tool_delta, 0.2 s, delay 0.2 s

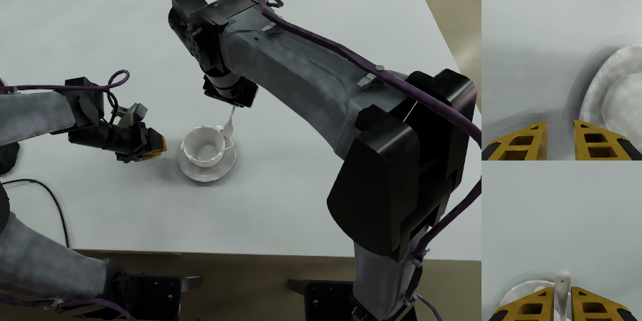R -15 413 348, 11 90 41, 93 5 -37, 8. L -212 527 276, 55 81 19, 80 -58 16, 15. Camera 568, -2 91 42, 100 2 0

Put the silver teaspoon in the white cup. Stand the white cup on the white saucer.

R467451465512502490492 L500505519479493510499
